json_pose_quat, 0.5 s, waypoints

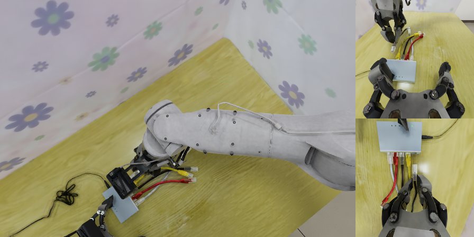R 469 -22 39, 0 48 -88, 100 1 1, 10. L 389 73 50, 5 -97 -23, -100 -5 1, 120. Camera 364 -76 758, 21 -16 -96, -63 -78 -1
{"right": {"position": [0.469, -0.022, 0.039], "rotation": [0.175, -0.681, -0.689, -0.177], "gripper": 0.010}, "left": {"position": [0.389, 0.073, 0.050], "rotation": [0.428, 0.571, -0.540, 0.446], "gripper": 0.120}}

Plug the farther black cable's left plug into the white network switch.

{"right": {"position": [0.468, -0.009, 0.031], "rotation": [0.175, -0.681, -0.688, -0.179], "gripper": 0.000}, "left": {"position": [0.378, 0.078, 0.033], "rotation": [0.425, 0.581, -0.548, 0.426]}}
